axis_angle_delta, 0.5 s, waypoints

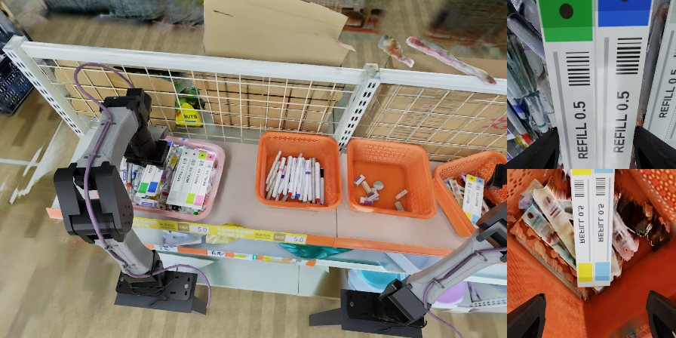R 325 -624 147, 9 -3 -100, -31 -95 0, 67. L 304 360 139, -3 -1 -100, -5 -100 1, 51. Camera -85 47 909, 47 3 -88, 10 -99 2

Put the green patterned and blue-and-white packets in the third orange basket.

right position: 0.0 0.3 0.0; rotation: 0.91 -0.41 -0.01 0.6; gripper: 7.0
left position: 0.0 -0.3 0.5; rotation: -0.45 -0.86 0.25 1.0; gripper: 4.5
